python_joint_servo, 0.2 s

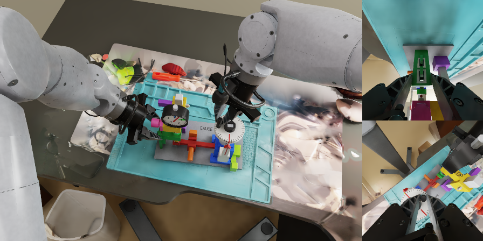R joints 28 -85 -56 -71 65 -19 63, 421 -1 185, -24 24 -94, 69 72 1, 12. L joints -26 -71 92 -88 85 36 36, 416 145 90, 2 -64 -77, 100 3 0, 36. Camera 83 40 790, 47 7 -88, 16 -99 0
right.servo_j([0.493, -1.486, -0.977, -1.239, 1.135, -0.336, 1.101])
right.gripper.move(0.012)
left.servo_j([-0.460, -1.243, 1.603, -1.530, 1.488, 0.631, 0.620])
left.gripper.move(0.036)

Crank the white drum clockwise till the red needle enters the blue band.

right.servo_j([0.487, -1.488, -0.976, -1.220, 1.138, -0.341, 1.109])
right.gripper.move(0.000)
left.gripper.move(0.000)
